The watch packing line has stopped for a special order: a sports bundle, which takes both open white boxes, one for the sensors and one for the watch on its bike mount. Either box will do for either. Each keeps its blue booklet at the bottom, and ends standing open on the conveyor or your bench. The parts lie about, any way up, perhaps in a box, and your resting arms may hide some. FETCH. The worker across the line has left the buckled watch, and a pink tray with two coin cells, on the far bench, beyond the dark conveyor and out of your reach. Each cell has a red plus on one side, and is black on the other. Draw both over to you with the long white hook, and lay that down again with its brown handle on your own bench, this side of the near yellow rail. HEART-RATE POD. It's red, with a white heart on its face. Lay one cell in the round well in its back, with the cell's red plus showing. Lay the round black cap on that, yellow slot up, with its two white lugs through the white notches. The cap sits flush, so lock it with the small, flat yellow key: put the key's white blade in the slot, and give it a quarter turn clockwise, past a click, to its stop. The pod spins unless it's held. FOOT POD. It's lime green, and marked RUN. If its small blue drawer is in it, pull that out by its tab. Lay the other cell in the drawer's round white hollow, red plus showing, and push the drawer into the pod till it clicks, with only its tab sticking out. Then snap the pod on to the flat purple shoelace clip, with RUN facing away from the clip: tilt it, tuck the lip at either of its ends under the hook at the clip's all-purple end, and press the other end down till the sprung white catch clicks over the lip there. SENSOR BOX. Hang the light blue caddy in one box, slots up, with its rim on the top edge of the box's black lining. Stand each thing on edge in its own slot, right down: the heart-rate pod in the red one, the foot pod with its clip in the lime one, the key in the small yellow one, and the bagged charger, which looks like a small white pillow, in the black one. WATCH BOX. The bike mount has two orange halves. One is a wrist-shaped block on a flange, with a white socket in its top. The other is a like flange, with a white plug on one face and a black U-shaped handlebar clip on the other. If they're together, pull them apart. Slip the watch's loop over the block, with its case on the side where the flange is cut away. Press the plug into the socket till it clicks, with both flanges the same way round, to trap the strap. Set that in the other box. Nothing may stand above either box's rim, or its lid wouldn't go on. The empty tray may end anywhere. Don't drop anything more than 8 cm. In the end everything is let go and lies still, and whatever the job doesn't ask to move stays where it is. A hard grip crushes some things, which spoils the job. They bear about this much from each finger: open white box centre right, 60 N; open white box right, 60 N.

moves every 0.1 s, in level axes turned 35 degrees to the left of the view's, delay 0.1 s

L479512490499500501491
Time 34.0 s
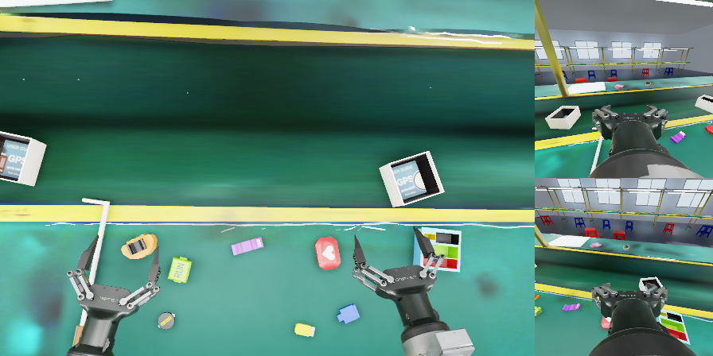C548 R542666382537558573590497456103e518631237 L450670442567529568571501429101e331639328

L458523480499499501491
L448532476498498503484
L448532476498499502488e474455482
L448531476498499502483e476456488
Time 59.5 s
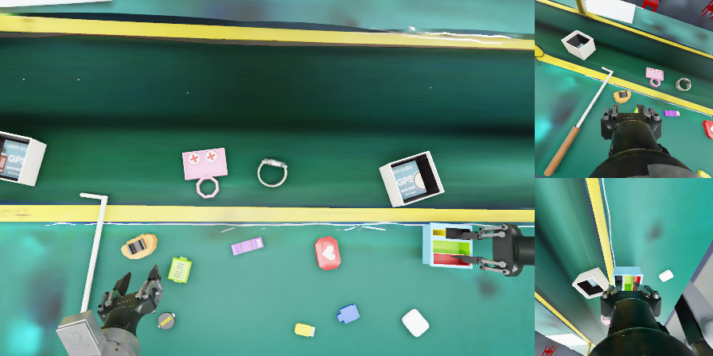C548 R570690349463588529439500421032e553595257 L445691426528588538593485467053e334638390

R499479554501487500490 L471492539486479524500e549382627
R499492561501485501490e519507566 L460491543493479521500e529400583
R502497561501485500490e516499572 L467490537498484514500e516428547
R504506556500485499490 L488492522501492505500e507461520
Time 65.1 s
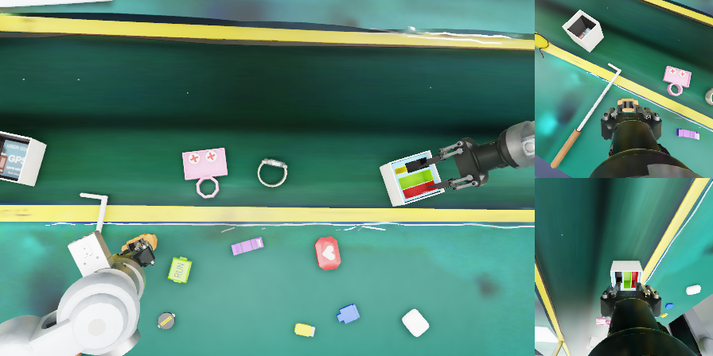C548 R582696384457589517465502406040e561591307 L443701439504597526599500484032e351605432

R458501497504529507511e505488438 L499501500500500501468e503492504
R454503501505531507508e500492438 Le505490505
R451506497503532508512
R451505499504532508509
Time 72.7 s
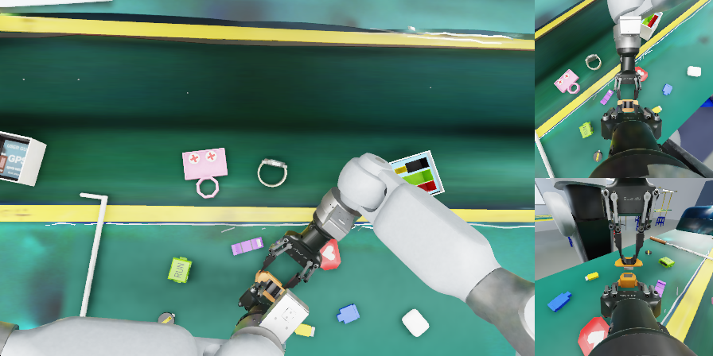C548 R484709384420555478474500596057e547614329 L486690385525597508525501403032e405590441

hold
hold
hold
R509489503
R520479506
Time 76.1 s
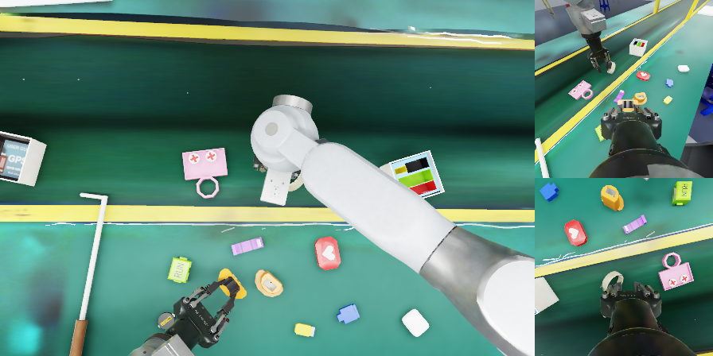C548 R520710431501600499432502574030e537594354 L471689397561579507509502400032e356589438

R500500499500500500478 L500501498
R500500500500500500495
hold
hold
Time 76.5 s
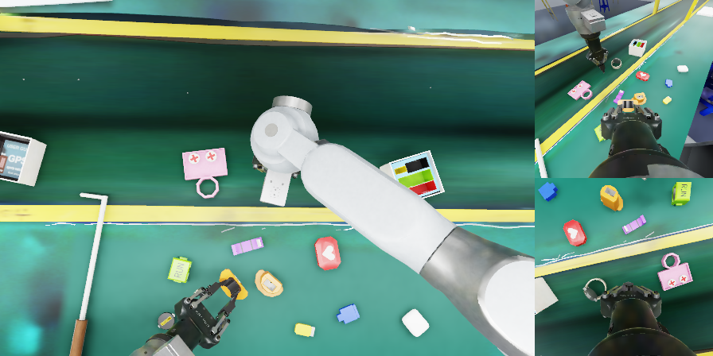C548 R519710431501600499432501574000e537594354 L471689396561579507509502400032e356589438

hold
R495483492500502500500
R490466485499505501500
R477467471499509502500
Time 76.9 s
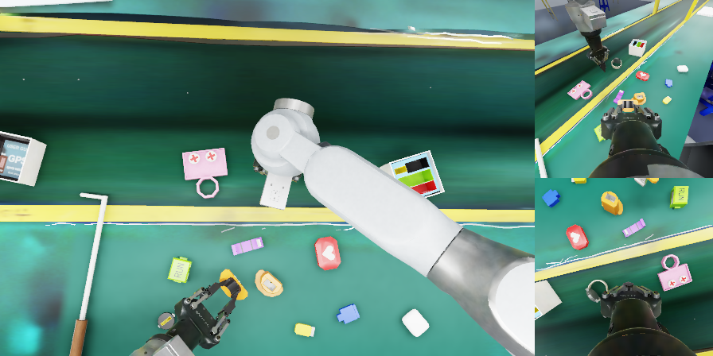C548 R518706429501600498435502576000e540592351 L471689396561579507509502400032e356589438

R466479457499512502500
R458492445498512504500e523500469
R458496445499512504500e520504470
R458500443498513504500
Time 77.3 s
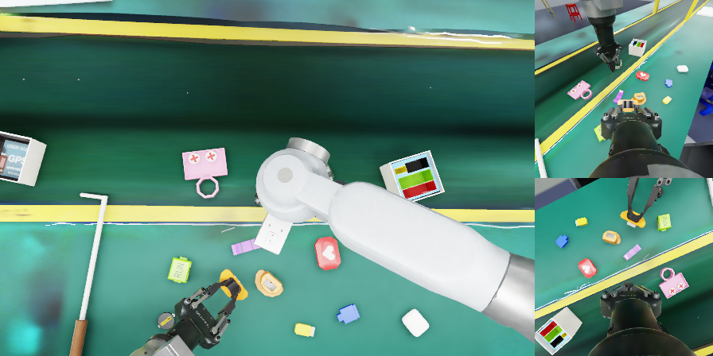C548 R506698412498600497451501587000e548587341 L471689396561579507509502400032e356589438

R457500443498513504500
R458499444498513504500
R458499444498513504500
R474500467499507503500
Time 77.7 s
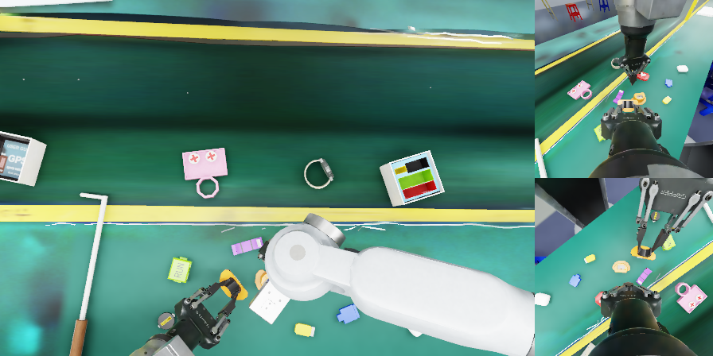C548 R491698390493600496471502596000e554590331 L471689396561579507509502400032e356589438

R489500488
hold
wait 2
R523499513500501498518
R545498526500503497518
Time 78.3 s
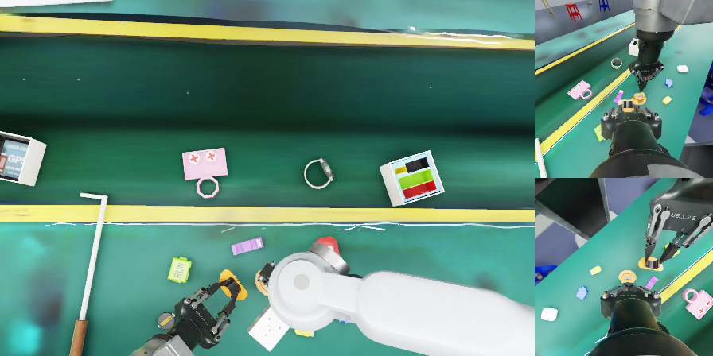C548 R487698385491599495474502597002e555591328 L471689396561579507509502400032e356589438

R560498534501505496532
R560499534501505497522
R559499533501505497531
R559498533501505496521
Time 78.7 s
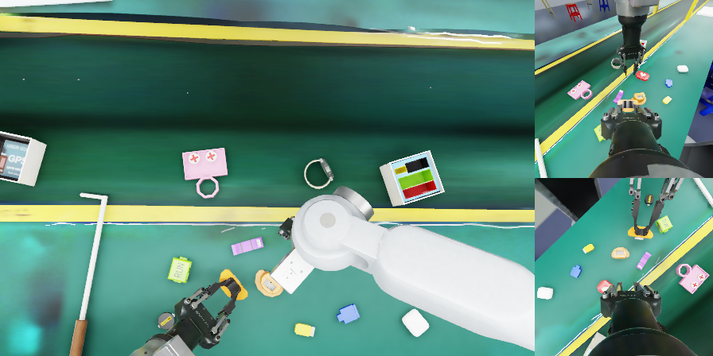C548 R508698397494600497478502598036e556588327 L471689396561579507509502400032e356589438

R558498533501505496531
R558498535501504497521
R559498534501504497531
R559498534501505496521
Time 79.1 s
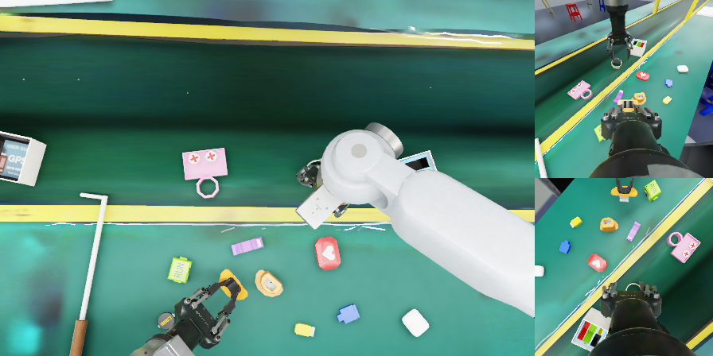C548 R531697410498600498483502599071e554587330 L471689396561579507509502400032e356589438

R535498520500504497513
R511499507
hold
hold
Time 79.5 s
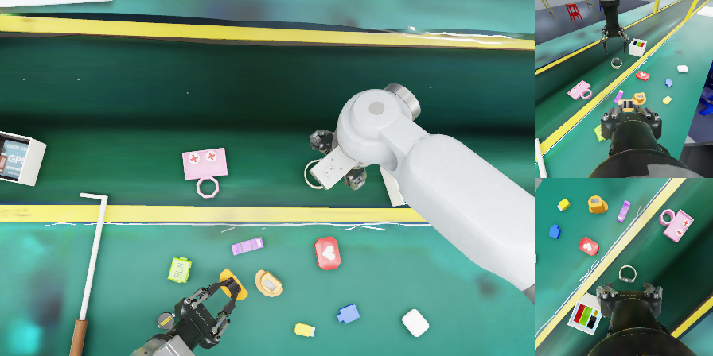C548 R543697417501600498488502599088e552588334 L471689396561579507509502400032e356589438

hold
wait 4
R495515499500502500489
R490530498500504500489
R490534496499503501492
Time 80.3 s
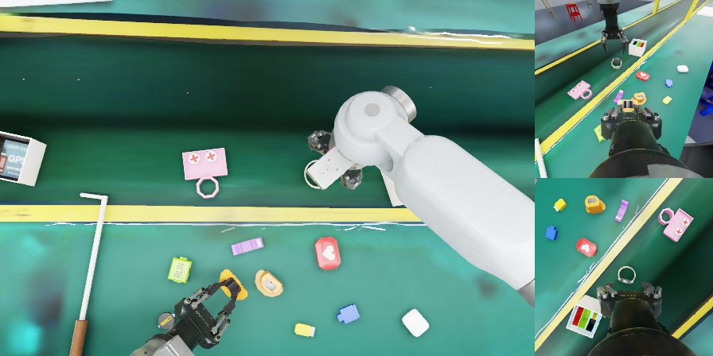C548 R542700418501600499490501599082e552589335 L471690396561579507509502400032e356589438

R495529497
R500516500
R500507499
R501501501501500499460
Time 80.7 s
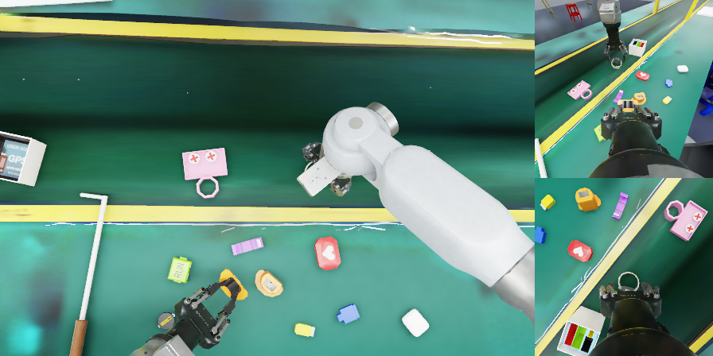C548 R539710416500600498492502600078e550595337 L471690396561579507509502400032e356589438

R501500501501500499460
R500500499500500500460
R501500499500500500460
R501500499500500500460
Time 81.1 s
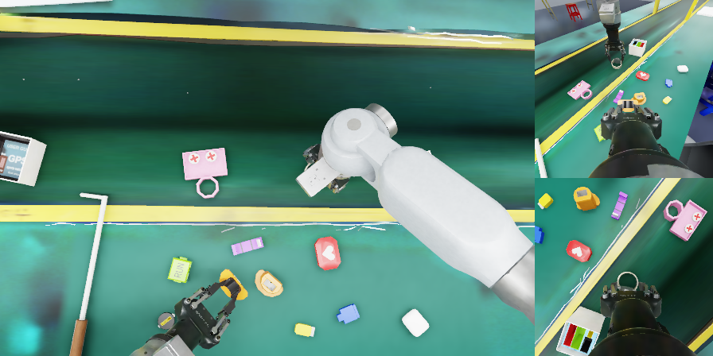C548 R539710417501600498492502600061e550595337 L471690396561579507509502400032e356589438

R501500499500500500460
R495485496
R488470493500498501490
R471469486500496502490
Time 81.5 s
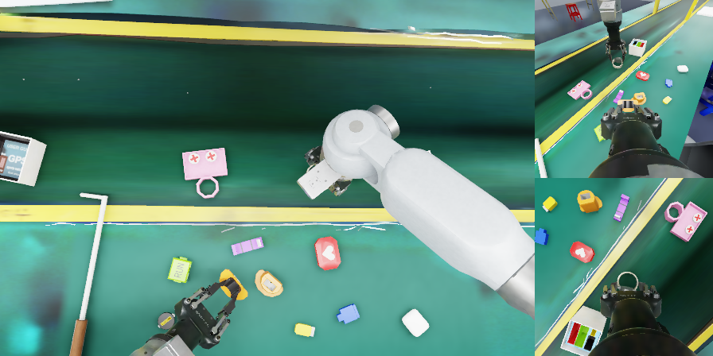C548 R538707415501600498492502600061e551593335 L471690396561579507509502400032e356589438

R457476479500496502490
R447488471500494503490
R446494471500494504490
R447498470499494504490
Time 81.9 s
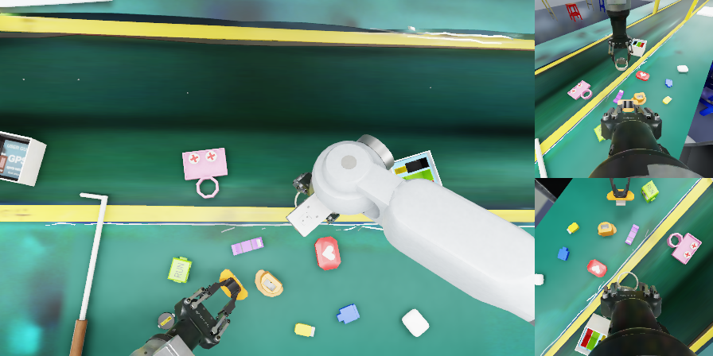C548 R522699406498600498487502599061e555588330 L471690396561579507509502400032e356589438

R447499470499494503490
R447500469500494503490
R447500468500494503490
R447500468499495503490
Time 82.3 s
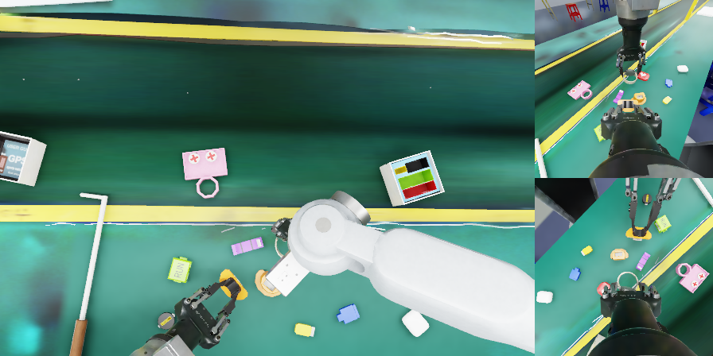C548 R501698394494600497480502598061e555589328 L471690396561579507509502400032e356589438

R446499469499494503490
R466499481500495502490
R487500493
hold
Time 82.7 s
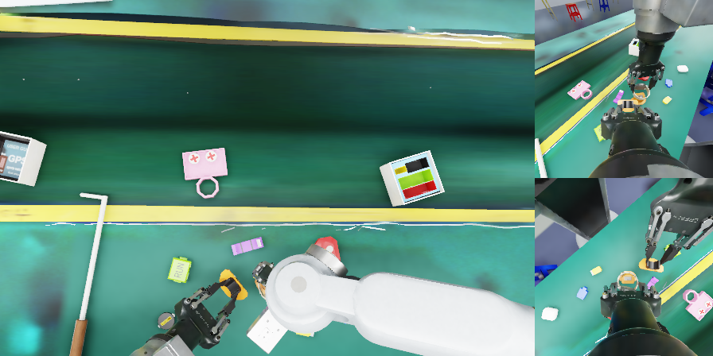C548 R486698384491600495474502596061e554591329 L471690396561579507509502400032e356589438

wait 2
R500502501498494498490
R500505501497488496490
R500505503497486495490
R501505502496486494490
